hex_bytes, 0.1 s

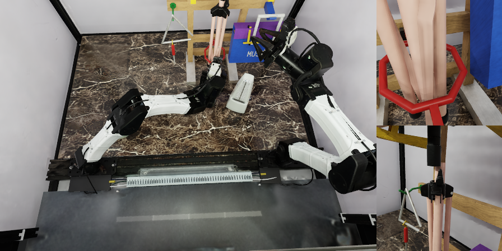R 219 494 513, -71 -15 69, 70 -4 71, 37. L 114 734 565, 24 20 95, 97 3 -25, 51. Camera 878, -1 92 38, 100 1 0

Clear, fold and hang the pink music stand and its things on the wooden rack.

8008008008008008009A57FC7FC805800800800D37
